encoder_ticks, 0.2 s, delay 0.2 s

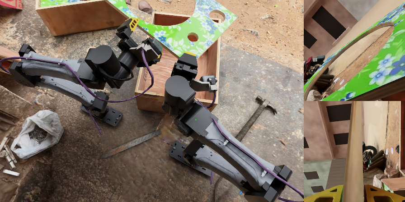R joints 74 45 45 -1 65 97, 208 -58 365, 99 14 -2, -3 9 -100, 13. L joints -75 42 43 11 -70 57, 201 85 396, 99 -8 7, -1 -71 -71, 91. Camera -166 -124 866, 35 18 -92, 46 -89 0
2885,2565,2556,2033,2792,3153,13,1193,2523,2542,2170,1253,2693,91

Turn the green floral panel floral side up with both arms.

2896,2564,2556,2007,2789,3150,0,1180,2511,2533,2158,1246,2685,90
